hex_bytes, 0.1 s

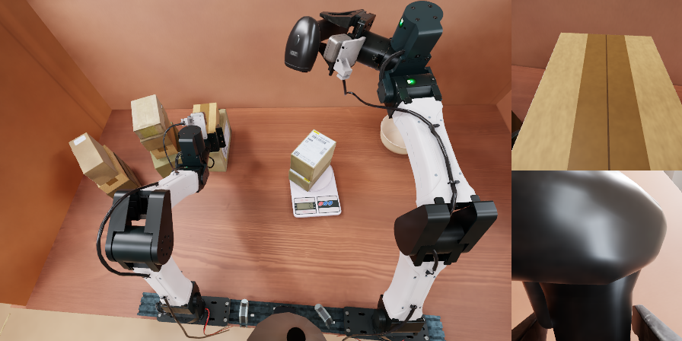R 108 341 530, -80 -7 60, 22 -96 18, 55. L -234 662 545, -7 34 94, 100 0 8, 91. Camera 822, -8 86 50, 100 9 0

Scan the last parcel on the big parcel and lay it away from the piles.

800800800800800800D538017FB803800800800000
